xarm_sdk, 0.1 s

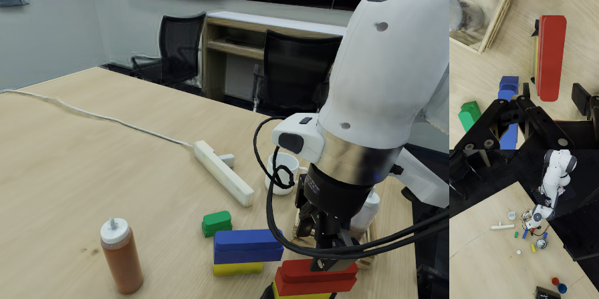R 389 326 140, 1 -1 -100, -70 72 -1, 55. Camera 356 611 485, 49 -67 -57, -78 -62 5
arm.set_servo_cartesian([388.7, 325.6, 139.7, -179.3, -0.1, -135.8])
arm.set_gripper_position(533)

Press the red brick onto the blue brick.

arm.set_servo_cartesian([375.8, 322.7, 140.7, -179.7, 0.0, -135.7])
arm.set_gripper_position(532)
